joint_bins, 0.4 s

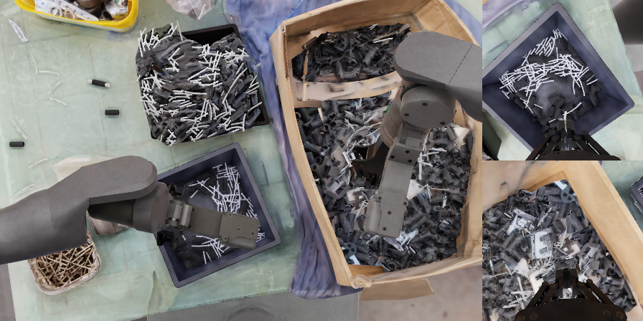R joints 92 36 -128 -96 -1 -25 54, 288 -159 107, -30 6 -95, 18 98 0, 9. L joints -46 53 89 -124 0 58 -48, 221 118 74, -2 -17 -99, -98 18 -1, 2. Camera 163 29 1059, 15 1 -99, 4 -100 0

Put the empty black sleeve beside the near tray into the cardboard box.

117 128 135 134 120 127 129 71 144 115 130 149 131 120 143 54
